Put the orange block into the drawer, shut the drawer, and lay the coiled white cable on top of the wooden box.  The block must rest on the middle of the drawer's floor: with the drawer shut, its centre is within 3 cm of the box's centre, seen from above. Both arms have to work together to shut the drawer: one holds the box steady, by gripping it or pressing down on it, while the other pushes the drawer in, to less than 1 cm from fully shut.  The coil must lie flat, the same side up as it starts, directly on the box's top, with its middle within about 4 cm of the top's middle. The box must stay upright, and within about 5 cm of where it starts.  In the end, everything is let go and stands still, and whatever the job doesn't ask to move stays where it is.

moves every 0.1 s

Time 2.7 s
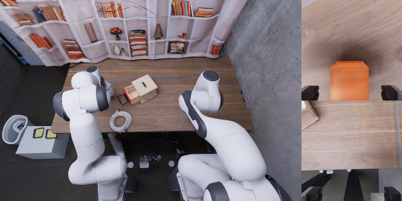C560 R562716364498600504600502499079e563634246 L406778422500600499592499461078e428651335

L500519503
L500504502
hold
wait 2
L500501500500500500494
L500501500500500500494
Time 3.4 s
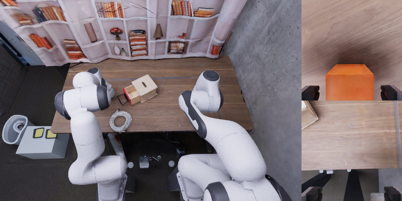C560 R562716364498600504600502499079e563634246 L406781423500600499592499461071e428653337

L500501500500500500489
L500501500500500500489
L500501500500500500489
L500500500500500500489
L502486499500500500489
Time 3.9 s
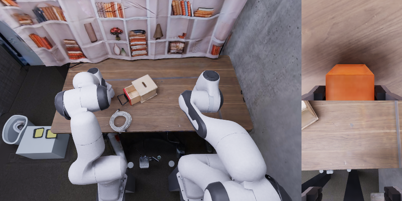C560 R562716364498600504600502499079e563634246 L406781423500600500592499461054e428653336

L503474499500501500494
L520458497500506500494
L535453495499511500494
L547455495499514501504
L545457496499514501500
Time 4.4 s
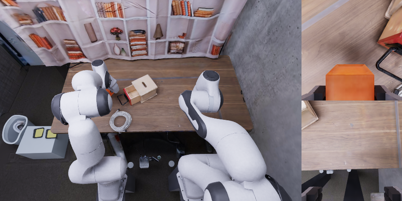C560 R562716364498600504600502499079e563634246 L421760423500600500584500445054e433643326

L546465496500515500500
L551470495500517500500
L556481494500518501500
L558487495499518501500
L551495496499517500500
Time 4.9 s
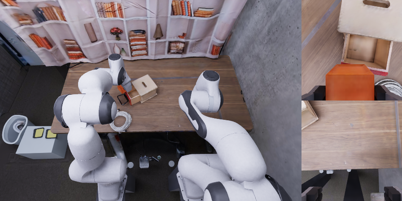C560 R562716364498600504600502499079e563634246 L450749422501600500562500421054e439638319

L544499498499515500500
L528501499500510501500
L518502500500506501500
L506500500
L501499501
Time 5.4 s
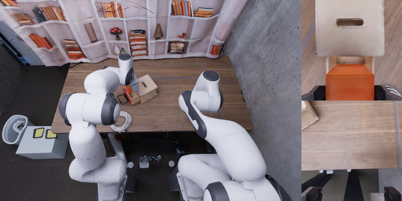C560 R562716364498600504600502499079e563634246 L462749422501600500550499414054e442639320

hold
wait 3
L501509501
L504518502
L504534502
L503541502
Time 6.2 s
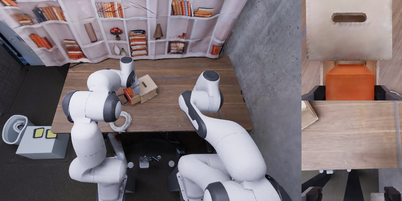C560 R562716364498600504600502499079e563634246 L463758422500600499550499414054e443642325

L500539501
L499533501
L500521500
L500516500
L501507501
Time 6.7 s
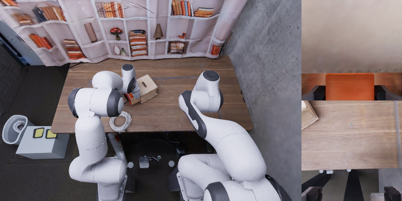C560 R562716364498600504600502499079e563634246 L463772422500600499550499414054e443648332

hold
hold
hold
hold
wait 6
R491505509500500502460 L499500500500499500514
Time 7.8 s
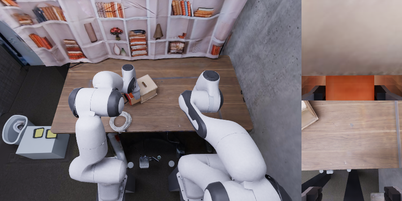C560 R561716365498600504600502499071e563633249 L463772422500600500551500414054e444648332

R483510518500500503460 L499499500500499500507
R468519534499499506460 L500499500500500500505
R460523543499499507460
R456525548499499508480 L500492499
R457524547499499508500 L500483500
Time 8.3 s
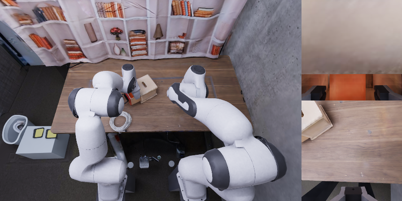C560 R543727382487599502599513501000e562627273 L463770422500600500551500414060e443647331

R458523545499499509500 L489470494
R458523546500499508500 L480465488
R458524546500499508500 L464481479
R457524546499499508500 L457498475
R457524546499499509500 L454512473
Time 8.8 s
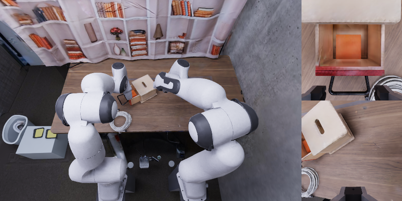C560 R520739404473596500596527502000e556631304 L448761413500600499551499414060e439639321

R458524547499499508500 L455510475
R457525545500499507500 L464519479
R457526545500499506500 L471532484
R462524541500500504500 L486541493
R467523537499500503500 L496538500
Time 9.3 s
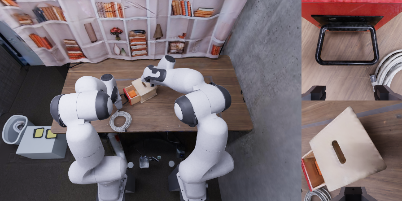C560 R499752425463593499593537503000e548643328 L433775404500600499551499414060e434641323

R478515526 L502523503
R486510516 L501514503
R496503506 L499504503
R499500502 L500502502
hold
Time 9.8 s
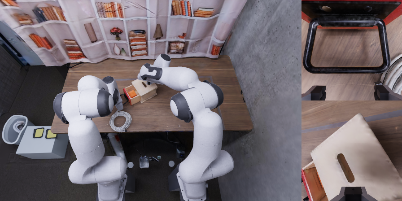C560 R494756431462593498592538503000e545650335 L433780404500600499551499414060e434644327

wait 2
R500506508 L502501502
R500512517 L503501504
R500518519 L505500504
R500518514 L505500504
R500513506 L505501503
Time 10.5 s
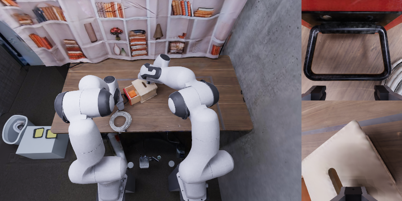C560 R493763437462593498593538502000e544656340 L435780406500600500551500414060e435644328

R500510502 L505501504
R500506501 L515501509
R500505500 L524500514
R500505500 L534500518
R500505500 L535500519
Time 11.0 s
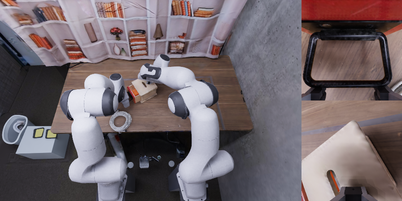C560 R493763437462593498593538502000e544656341 L445780412500600500551500414060e438647331

R500505500 L532500518
R500505500 L529500517
R500505500 L520501513
R500505500 L513501509
R500505500 L505500504
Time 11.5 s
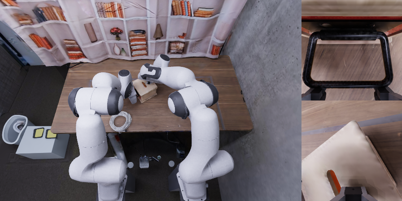C560 R493763437462593498593538502000e544656341 L456781419500600500551500414060e442650334

R500505500 L502500501
R500505500 L502500501
R500505500 L502499501
R500505500 L502500501
R500505500 L502500501
R500505500 L502500501
R500505500
R500505500
R499505499
R499505499
R499505499
R499505499
R503495497500500499500 L494496496
R507486495 L487493492
R528480484500500494500 L474489477500492500500
R546479475500500491500 L465488464500485500500
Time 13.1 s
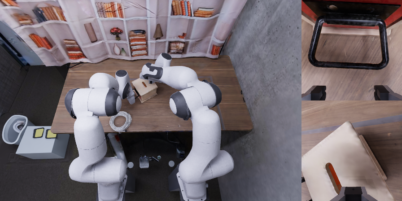C560 R501758434467594498594533503000e546651336 L451778414500600499558499418060e440647331

R556485468500500489500 L465490455500481500500
R552488468500500490500 L468492454500478500500
R551487470501500490500 L469494454500476500500
R552486470501500489500 L469494453500476500500
R552486470501500489500 L470493453500477500500
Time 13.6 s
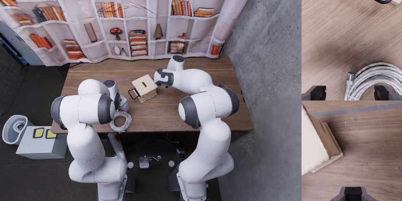C560 R529752420486599499599514503000e552638322 L436775391501600499586499449060e437637317

R551487470500501489500 L470493455500478500500
R546489474500501491500 L474494462500482500500
R540489477500500492500 L478495467500485500500
R526492485500500495500 L487497478500489500500
R516495490500500497500 L491498485500493500500
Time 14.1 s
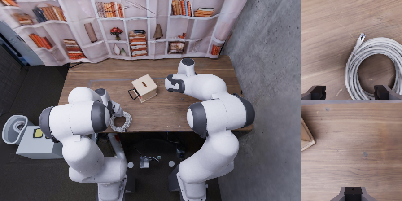C560 R549747409499600499600501503000e558632311 L426772376501600500597499476060e435632306

R506498496 L496499493
R502498498 L497499495
R500498500 L498499496
R500498500 L498499496
L498499496
L498499496
L498500497
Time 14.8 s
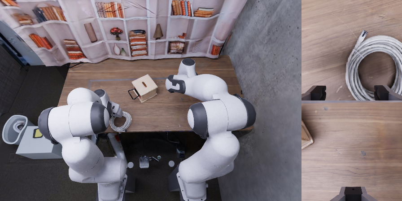C560 R550747409500600499600500503000e558632310 L425772375501600500597499477060e435632306

hold
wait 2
L501509500
L502517500
L503532501
L504539502
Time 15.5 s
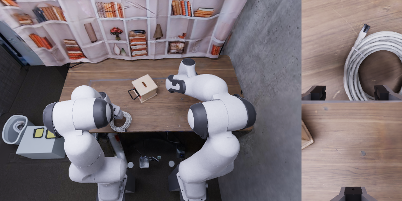C560 R550747409500600499600500503000e558632310 L426780374501600499597499477060e435635312

L502534502
L501524502
L500512502
L501510501
L501507501
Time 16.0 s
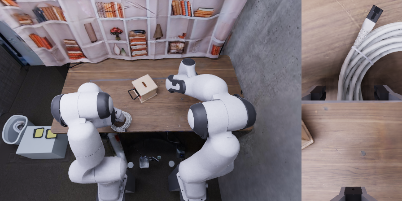C560 R550747409500600499600500503000e558632310 L426790374501600499597499477060e434641323

L501503502
hold
hold
hold
hold
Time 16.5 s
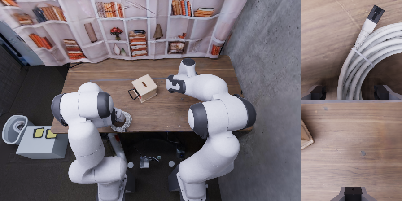C560 R550747409500600499600500503000e558632310 L426790375501600500597499477060e434641324

L500500500500500500491
L500500500500500500491
L500501500500500500483
L500501500500500500483
L500501500500500500491
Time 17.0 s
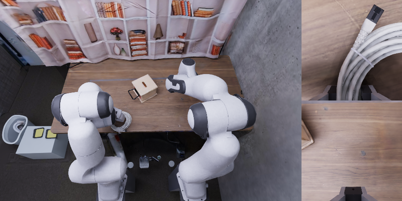C560 R550747409500600499600500503000e558632310 L426790375501600499597499477027e434641323

L500501500500500500484
L501488502500500500483
L502474503500500500485
L511454514500500500485
L519445523500500501491
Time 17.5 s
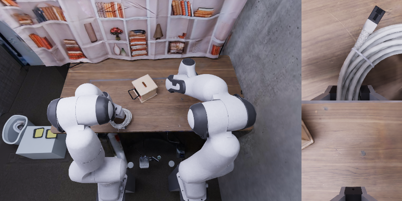C560 R550747409500600499600500503000e558632310 L429778379501600500597499477022e436636315

L525446531500500501491
L524450533499500501491
L526459537
L530465543
L536479548
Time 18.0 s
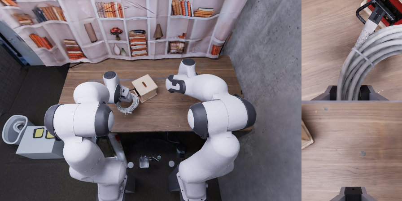C560 R550747409500600499600500503000e558632310 L443756399501600500597500476022e440633307

L537488551
L537498553
L538501554
L537503553
L537503553
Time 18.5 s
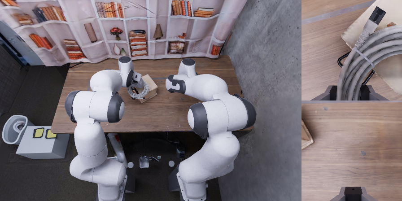C560 R550747409500600499600500503000e558632310 L462756426500600500597500476022e446643325

L531507545
L526511538
L513515521
L505513509
L499505500
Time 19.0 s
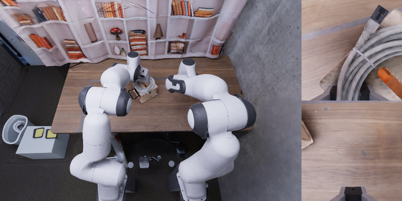C560 R550747409500600499600500503000e558632310 L471762439500600499597499477022e450654337

L499501500
hold
hold
R500500500500500500540 L499501500500500500540
R500500500500500500540 L499500500500500500540
